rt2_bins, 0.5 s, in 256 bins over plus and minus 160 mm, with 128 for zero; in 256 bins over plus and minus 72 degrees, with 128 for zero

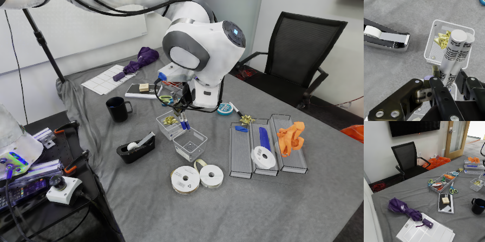R 543 -271 184, -15 49 -86, 96 27 -1, 26. Camera 266 -730 624, 39 63 -68, 82 -57 -5

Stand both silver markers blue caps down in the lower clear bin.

0 122 115 89 129 129 124 255
